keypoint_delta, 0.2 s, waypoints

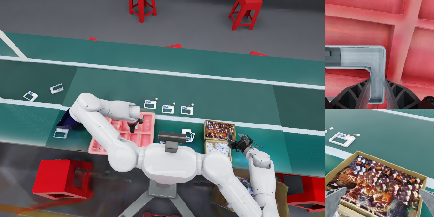R 479 1087 359, -21 59 78, 96 -1 27, 82. L -203 1207 462, -13 99 0, 8 1 -100, 16. Camera 1266, 2 89 46, 100 -2 0

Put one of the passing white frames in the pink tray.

L456501520487498516494498485
